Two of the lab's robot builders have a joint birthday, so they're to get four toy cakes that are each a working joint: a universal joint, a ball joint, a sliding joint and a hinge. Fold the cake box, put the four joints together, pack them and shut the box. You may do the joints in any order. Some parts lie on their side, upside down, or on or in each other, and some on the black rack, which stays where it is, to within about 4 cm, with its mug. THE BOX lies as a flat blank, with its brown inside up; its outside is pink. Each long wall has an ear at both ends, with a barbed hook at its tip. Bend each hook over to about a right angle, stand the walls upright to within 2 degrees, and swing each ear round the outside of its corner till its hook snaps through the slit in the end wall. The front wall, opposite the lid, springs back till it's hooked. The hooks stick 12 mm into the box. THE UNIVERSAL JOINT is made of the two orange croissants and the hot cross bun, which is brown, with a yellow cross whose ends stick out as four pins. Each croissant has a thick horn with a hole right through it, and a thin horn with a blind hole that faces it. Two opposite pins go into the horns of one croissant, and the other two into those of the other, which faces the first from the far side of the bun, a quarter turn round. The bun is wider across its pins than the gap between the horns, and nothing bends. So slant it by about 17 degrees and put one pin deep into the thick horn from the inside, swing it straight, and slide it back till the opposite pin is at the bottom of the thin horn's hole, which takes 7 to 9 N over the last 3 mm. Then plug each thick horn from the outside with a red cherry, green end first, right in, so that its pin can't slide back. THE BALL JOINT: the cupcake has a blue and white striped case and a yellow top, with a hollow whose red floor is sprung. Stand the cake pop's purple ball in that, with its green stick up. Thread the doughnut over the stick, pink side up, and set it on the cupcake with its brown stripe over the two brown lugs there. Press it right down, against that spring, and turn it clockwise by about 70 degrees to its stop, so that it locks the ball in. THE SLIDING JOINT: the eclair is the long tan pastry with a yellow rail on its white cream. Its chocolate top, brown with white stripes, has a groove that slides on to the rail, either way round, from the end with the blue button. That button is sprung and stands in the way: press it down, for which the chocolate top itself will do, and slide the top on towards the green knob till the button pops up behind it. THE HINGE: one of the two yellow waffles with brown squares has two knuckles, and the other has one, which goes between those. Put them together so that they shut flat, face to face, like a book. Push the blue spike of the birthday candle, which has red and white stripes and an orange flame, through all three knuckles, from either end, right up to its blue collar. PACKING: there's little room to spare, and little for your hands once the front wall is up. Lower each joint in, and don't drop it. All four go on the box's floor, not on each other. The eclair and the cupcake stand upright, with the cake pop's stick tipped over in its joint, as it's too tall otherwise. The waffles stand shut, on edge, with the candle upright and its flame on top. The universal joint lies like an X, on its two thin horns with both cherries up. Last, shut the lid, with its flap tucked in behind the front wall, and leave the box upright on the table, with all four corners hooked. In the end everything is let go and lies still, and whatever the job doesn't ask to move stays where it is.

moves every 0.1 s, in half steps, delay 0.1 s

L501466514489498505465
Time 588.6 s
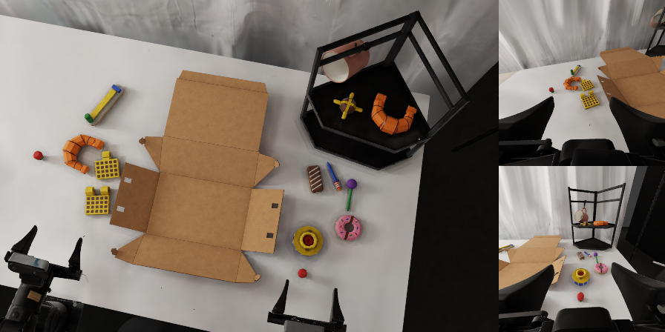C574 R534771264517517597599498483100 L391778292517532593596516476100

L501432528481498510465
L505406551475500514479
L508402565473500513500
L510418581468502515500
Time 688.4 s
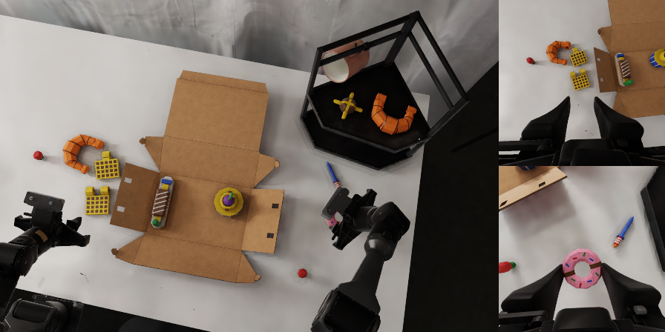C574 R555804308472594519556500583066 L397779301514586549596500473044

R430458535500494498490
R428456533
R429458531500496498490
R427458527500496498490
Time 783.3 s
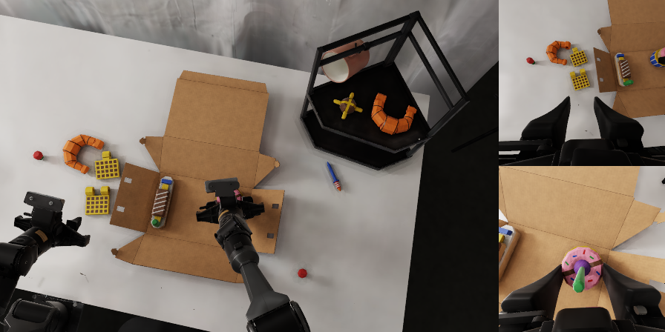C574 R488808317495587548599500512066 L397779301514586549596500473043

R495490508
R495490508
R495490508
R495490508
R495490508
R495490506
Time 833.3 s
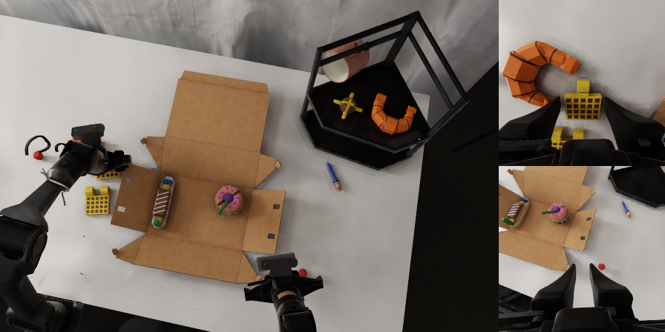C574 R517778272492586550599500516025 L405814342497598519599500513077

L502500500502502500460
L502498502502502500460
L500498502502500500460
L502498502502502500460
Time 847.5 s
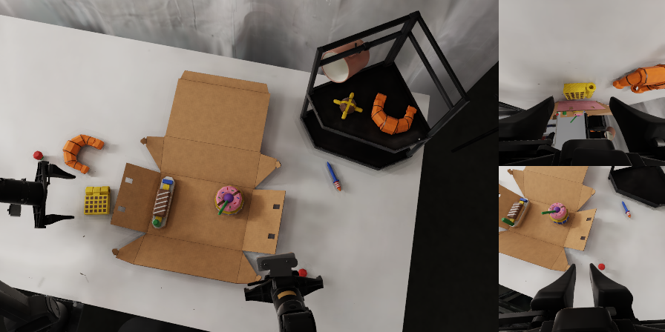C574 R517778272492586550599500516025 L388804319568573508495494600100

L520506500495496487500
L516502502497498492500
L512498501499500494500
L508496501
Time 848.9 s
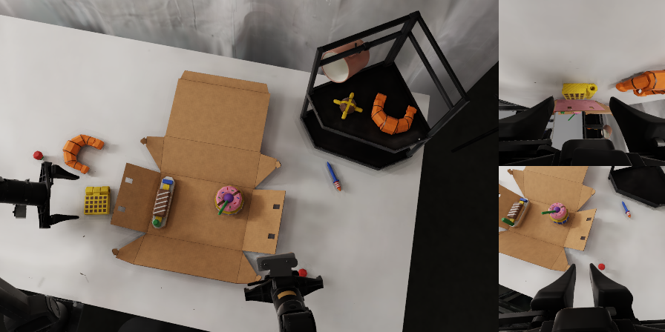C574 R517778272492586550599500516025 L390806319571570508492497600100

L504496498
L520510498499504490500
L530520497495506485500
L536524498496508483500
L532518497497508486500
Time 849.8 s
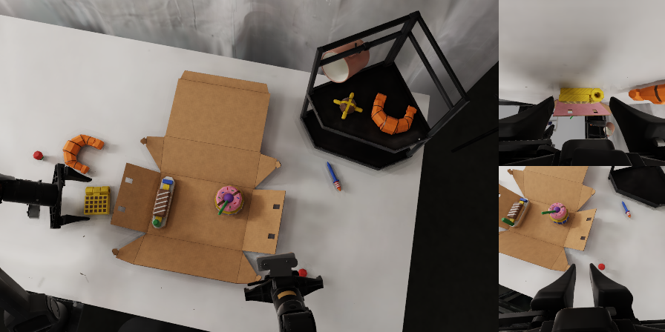C574 R517778272492586550599500516025 L397811318577564503496500600100

L512508501
L512510501
L514512501
L514512501
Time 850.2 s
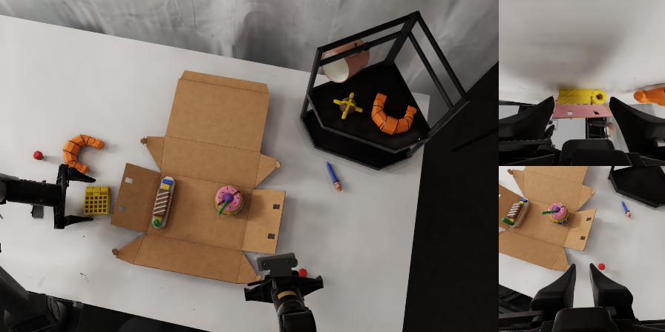C574 R517778272492586550599500516025 L399812318577564503496500600100

L510508501
L504504500
hold
hold
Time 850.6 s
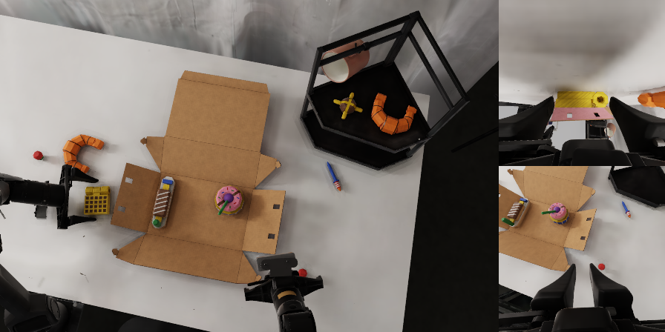C574 R517778272492586550599500516025 L400813319577564503496500600100

L502502500500500500460
L502502500500500500460
L502500500500500500460
L500500500500500500460
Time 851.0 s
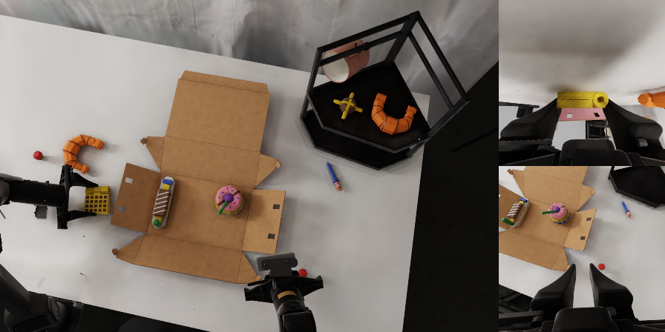C574 R517778272492586550599500516025 L400813319577564503496500600073

L500500500500500500460
L500502500500500500460
L500502500
L500500500
L500500500
L502502498
L502472498
L500442498
L506436503503508508490
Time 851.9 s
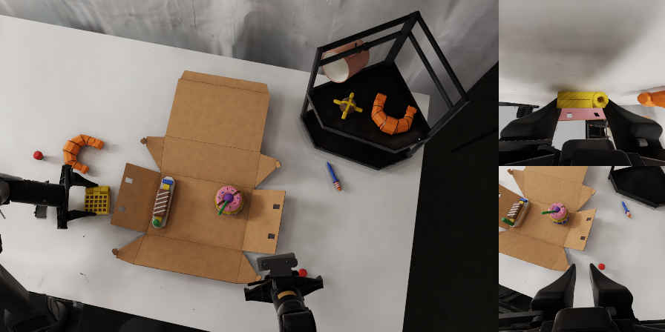C574 R517778272492586550599500516025 L400811319576564503496500600073

L513442507504518517490
L517456516510526525490
L518462522511530531490
L520462524515532534490
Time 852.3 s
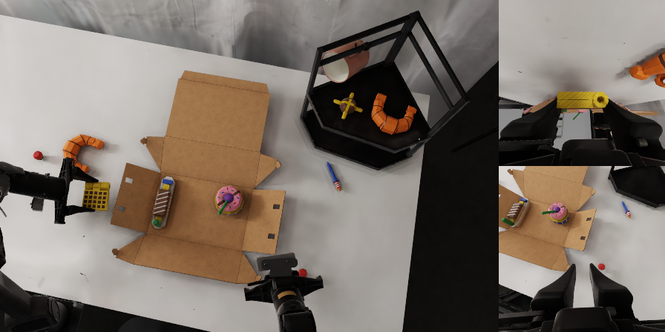C574 R517778272492586550599500516025 L402804320569572497508497600073

L519462530519530536490
L519458534523528536490
L518456538525526537490
L520450540529524535490
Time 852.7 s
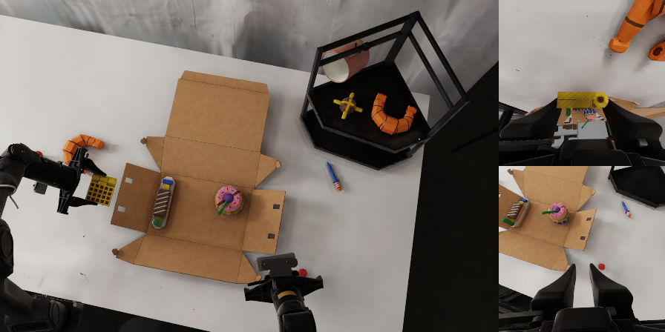C574 R517778272492586550599500516025 L406800324553584493527492596073

L524446543531522535490
L526440543533520533490
L530434545537520534490
L532430543539520532490
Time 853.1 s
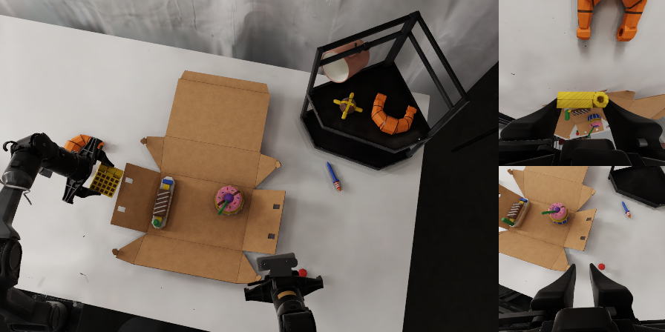C574 R517778272492586550599500516025 L411793329536593499542485589073

L532428541541518530490
L532426539542518526490
L535426538544520526490
L533432531542522526490
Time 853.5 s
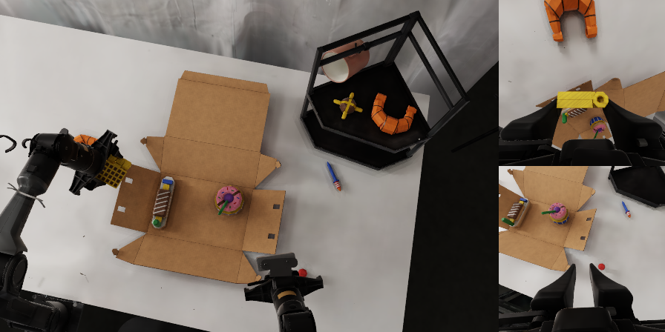C574 R517778272492586550599500516025 L417784334522597512556477580073

L532436527542522526490
L526450521538524526490
L525460516536528526490
L543458516538528522490
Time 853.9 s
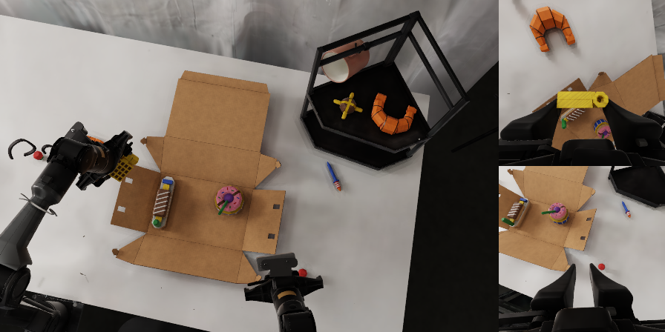C574 R517778272492586550599500516025 L423780335510596526571475566073

L561454516542528518490
L575450513539524508490
L581446510538520500490
L582444508535518495490
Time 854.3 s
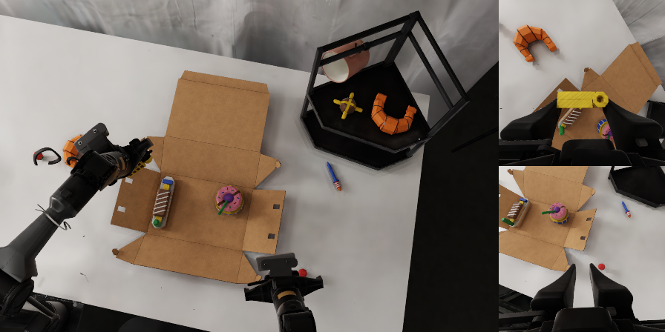C574 R517778272492586550599500516025 L434776336508591540582471549073

L584438506533516491490
L586434504531514487490
L588432503530512483490
L564444504524508484490
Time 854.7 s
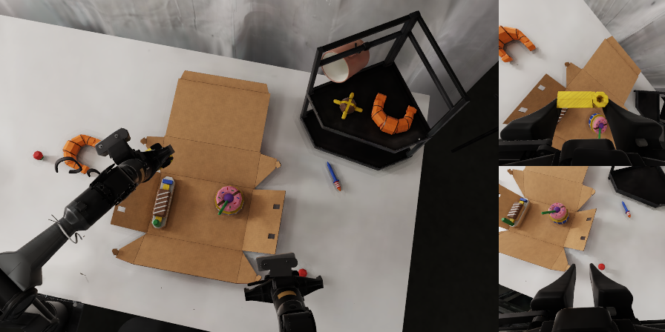C574 R517778272492586550599500516025 L447771334515585550585463538073

L562444500522508484490
L569444495520508482490
L581436490522510478490
L565446494518508482490
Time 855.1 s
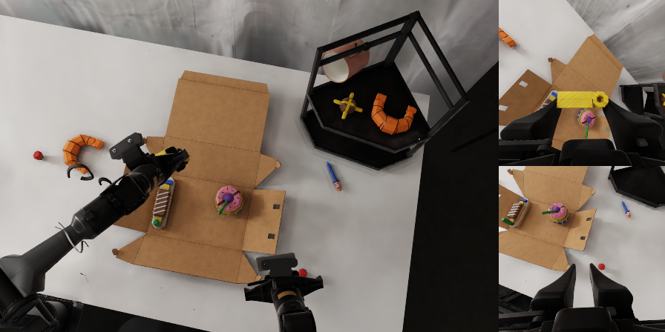C574 R517778272492586550599500516025 L457766332523580555583455531073

L563446490516508481490
L568446486516510479490
L578442479518510478490
L562448486516508479490
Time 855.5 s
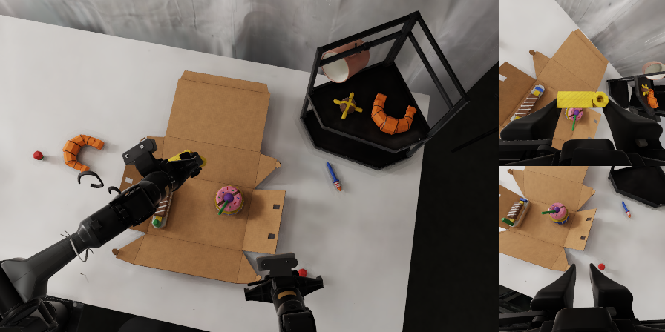C574 R517778272492586550599500516025 L467761328532575558581447525073

L562450482514508481490
L567450474512510481490
L578446467512512479490
L561454476512510481490
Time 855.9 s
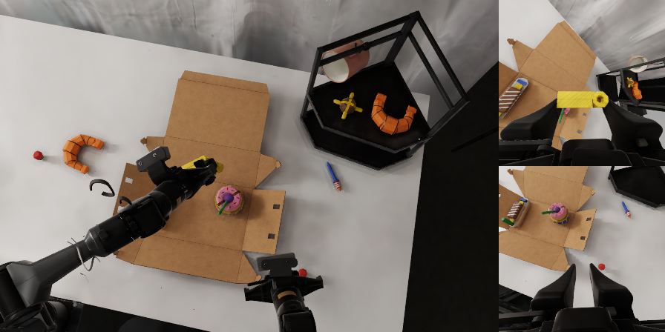C574 R517778272492586550599500516025 L477757323540570559577440520073

L559462470512512485490
L562470462511514487490
L571472451511516487490
L556470465509512487490
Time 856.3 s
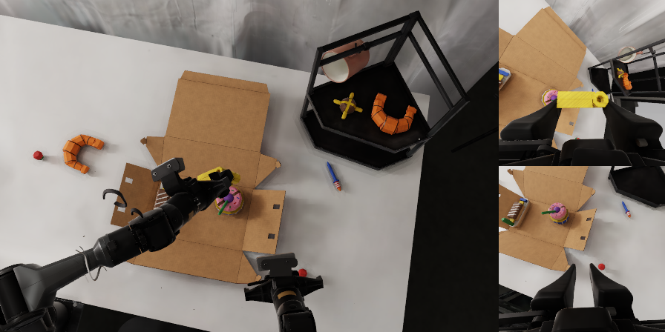C574 R517778272492586550599500516025 L486757316546567558576436514073

L550484463509512495490
L546500458510514501490
L551512449512516505490
L538506461510512503490
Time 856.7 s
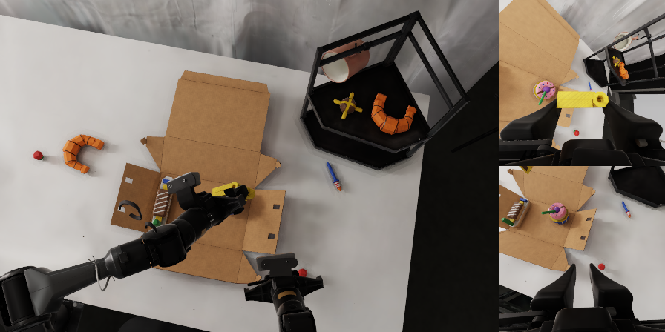C574 R517778272492586550599500516025 L493759309550566556577437506073

L523522470509510511490
L513538471510510519490
L507548471510510523490
L497560474511510529490
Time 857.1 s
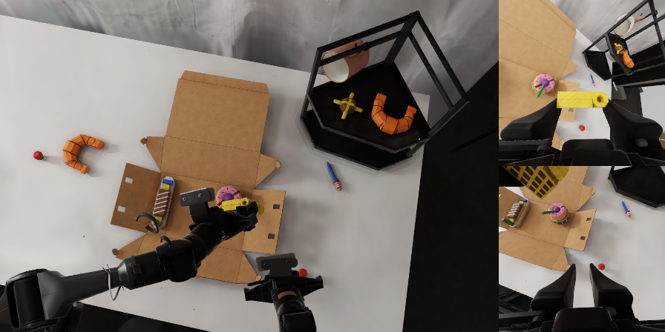C574 R517778272492586550599500516025 L497766302547569555583444500073

L488564479513510533490
L487548489513506527490
L481548492513508531490
L472552495515508534490
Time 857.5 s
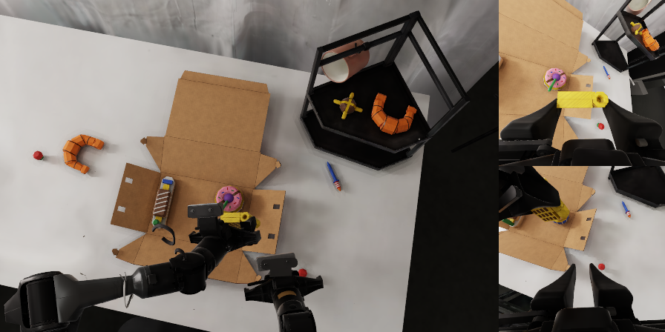C574 R517778272492586550599500516025 L494778299537574556591459494073

L478536498511508527490
L472540499513508529490
L466544503515508536490
L472530503513506527490
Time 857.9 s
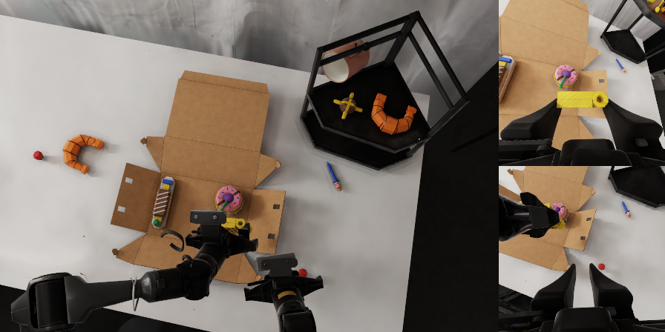C574 R517778272492586550599500516025 L489787298526577558596476489073

L469530505513506527490
L469526505512506525490
L469526507511506527490
L479514506510504519490
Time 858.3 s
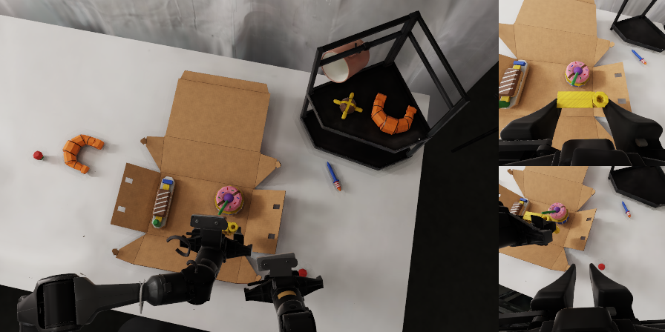C574 R517778272492586550599500516025 L484794297515578560599492485073

L489512507507504511490
L495510506506504505490
L499512506506502503490
L503512506
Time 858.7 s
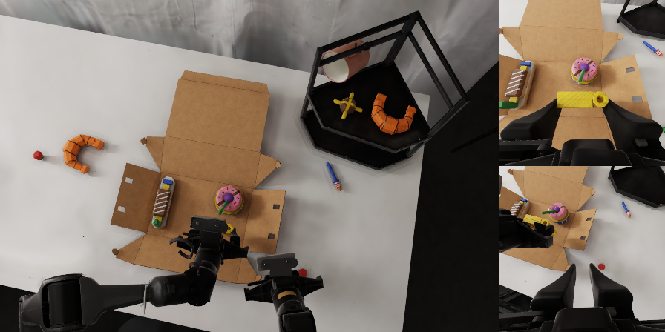C574 R517778272492586550599500516025 L481797298511578562599499484073

L506510505
L506508503
L506508503504502498490
L508506503
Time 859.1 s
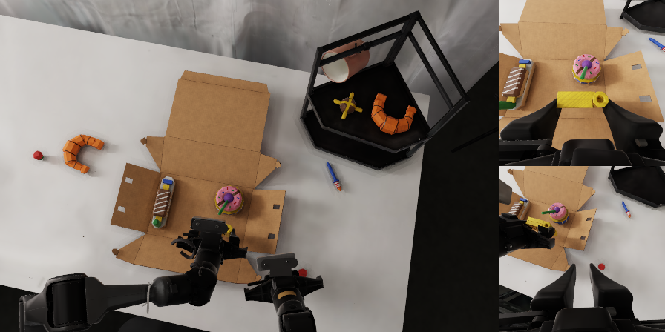C574 R517778272492586550599500516025 L481801298510578562599500484073

L508500503
L508494503
L508492503
L508490503
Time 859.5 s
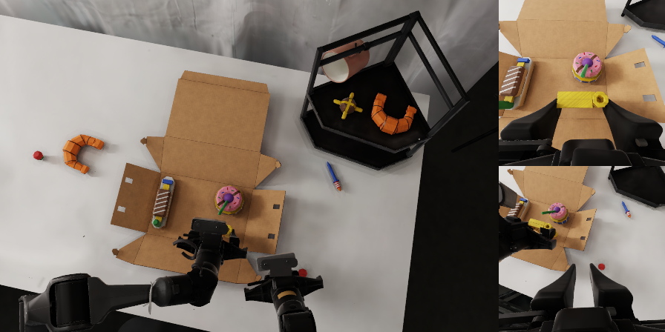C574 R517778272492586550599500516025 L481802298510578562599500484073

L508490503
L508490503
L508490503
L508492503
L508492503
L506494503
L504494502
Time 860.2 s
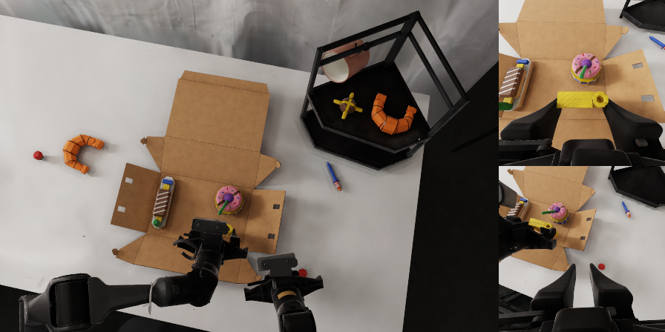C574 R517778272492586550599500516025 L481801298510577563599500484073

L504494500
L504494500
L504494502
L504494502
L504494502
L504494502
L504494502
L504494502
L502496500
L508472497498498496490
L513450491495496491490
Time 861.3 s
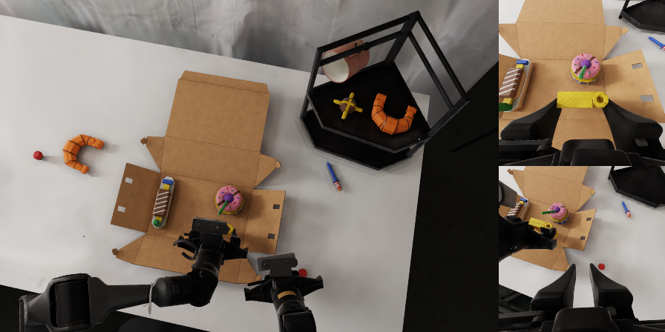C574 R517778272492586550599500516025 L482801298511577563599500483073

L526446476488486483490
L536450463482478476490
L536462457476472474490
L534468457472470473490
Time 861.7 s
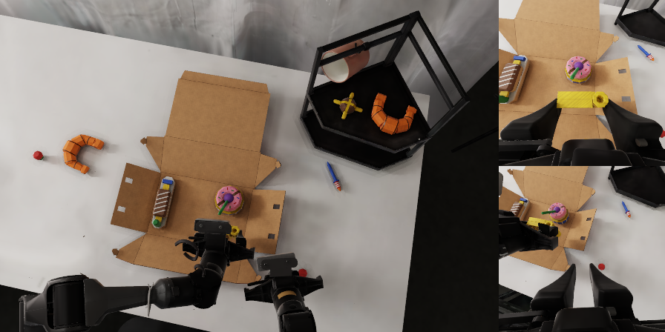C574 R517778272492586550599500516025 L488794294515580558599487492073

L526474464468470475490
L521476470466470477490
L512478481464468480490
L507476493464468482490
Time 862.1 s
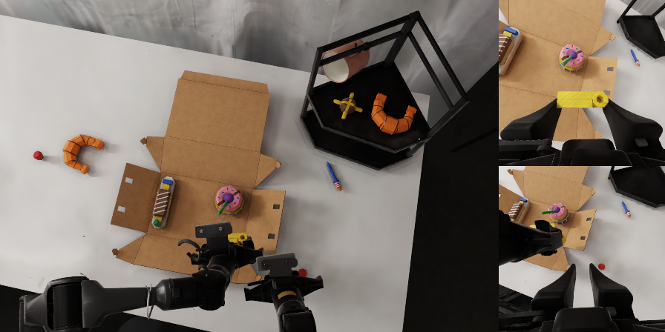C574 R517778272492586550599500516025 L493789288519586547596473511073

L495474512463468484490
L488472523463470484490
L474470540463472484490
L463462553463476484490
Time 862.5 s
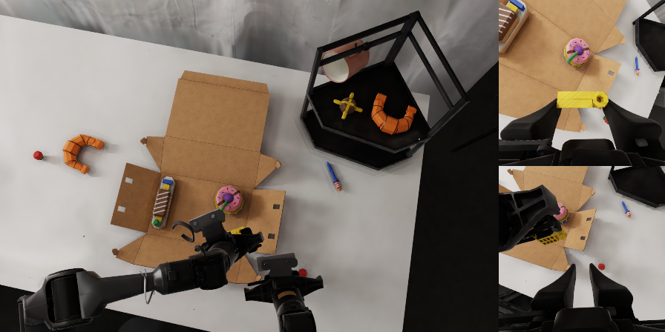C574 R517778272492586550599500516025 L491786292519593533589470534073

L470464543473482487490
L465462545479486488490
L461464548481488488490
L454462556481490486490
